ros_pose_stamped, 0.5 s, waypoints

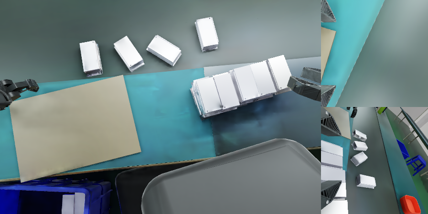R 272 -311 243, 64 60 -48, 29 -77 -57, 82. L 434 451 1, 17 6 -98, 32 -95 0, 108. Camera 148 47 867, 18 -4 -98, -21 -98 0
right_pose: {position: {x: 0.2723, y: -0.3110, z: 0.2428}, orientation: {x: -0.860, y: -0.016, z: -0.381, w: 0.339}}
right_gripper: {position: 0.0816}
left_pose: {position: {x: 0.4343, y: 0.4515, z: 0.0009}, orientation: {x: -0.983, y: -0.160, z: -0.090, w: 0.014}}
left_gripper: {position: 0.1079}

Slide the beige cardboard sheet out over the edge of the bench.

right_pose: {position: {x: 0.2625, y: -0.3081, z: 0.2386}, orientation: {x: -0.858, y: -0.007, z: -0.380, w: 0.347}}
right_gripper: {position: 0.0825}
left_pose: {position: {x: 0.4328, y: 0.4513, z: -0.0035}, orientation: {x: -0.983, y: -0.160, z: -0.089, w: 0.014}}
left_gripper: {position: 0.1078}
